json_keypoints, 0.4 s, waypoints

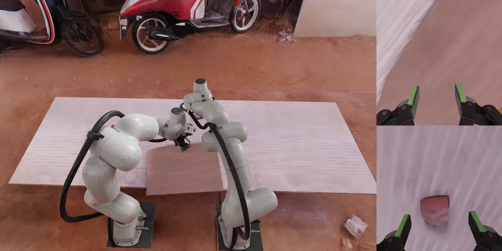R 734 -104 44, 0 -3 -100, -94 -33 1, 90. L 410 31 93, -13 -1 -99, -69 -72 10, 60. Camera -195 -36 1254, 56 1 -83, 3 -100 0
{"right": {"points": [734.4, -100.2, 163.6, 786.4, -85.9, 43.0, 682.3, -122.8, 44.3]}, "left": {"points": [425.0, 32.3, 212.1, 382.1, 2.3, 97.1, 437.1, 59.3, 89.2]}}

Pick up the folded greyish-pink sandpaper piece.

{"right": {"points": [738.0, -90.6, 134.6, 789.8, -70.5, 14.7, 686.9, -111.6, 14.5]}, "left": {"points": [425.9, 30.2, 210.4, 381.8, 1.2, 95.5, 437.3, 58.2, 87.6]}}
